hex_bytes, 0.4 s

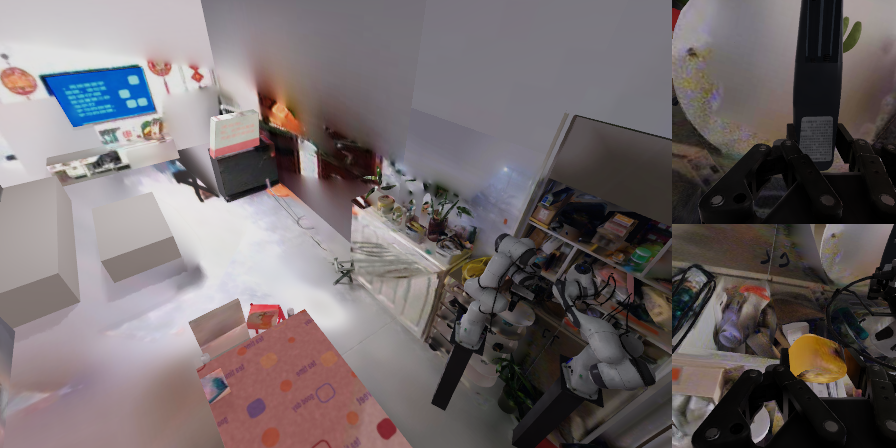R 1353 1448 1226, 34 89 30, -71 3 71, 56. L 1245 1749 1419, -2 100 3, -78 -3 63, 42. Camera 1805, 0 61 79, 100 0 0

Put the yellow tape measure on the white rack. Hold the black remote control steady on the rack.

A1F8A19D27E27A27D1D277CC7EC8D6800800800FC3
